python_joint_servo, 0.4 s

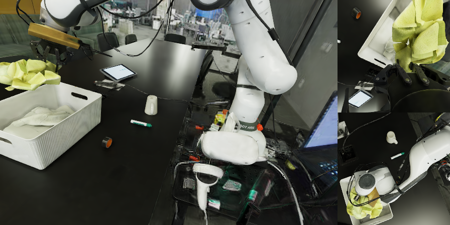R joints 19 37 -10 -82 8 137 56, 785 157 307, 31 7 -95, 71 64 28, 36. Camera 170 660 575, 18 -83 -53, -95 -29 14
arm.servo_j([0.329, 0.637, -0.170, -1.427, 0.141, 2.386, 0.973])
arm.gripper.move(0.036)

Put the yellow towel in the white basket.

arm.servo_j([0.323, 0.752, -0.172, -1.399, 0.162, 2.465, 0.985])
arm.gripper.move(0.000)
